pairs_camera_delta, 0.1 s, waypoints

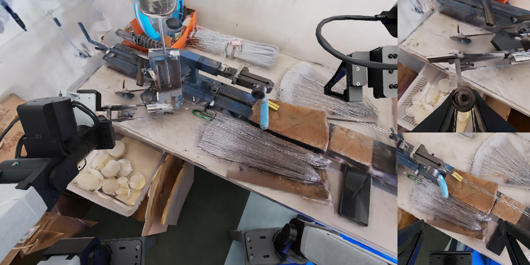R 278 -78 323, -5 0 100, 100 -3 5, 97. L -249 -22 490, -6 -36 93, 100 -4 5, 20. Camera 508, 3 -45 -89

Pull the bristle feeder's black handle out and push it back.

R: position x=-1 y=-2 z=-6 rotation rx=+1.3 ry=-0.9 rz=-0.6 grip=+1 | L: position x=-7 y=+3 z=-2 rotation rx=+0.0 ry=-1.2 rz=-1.3 grip=-5
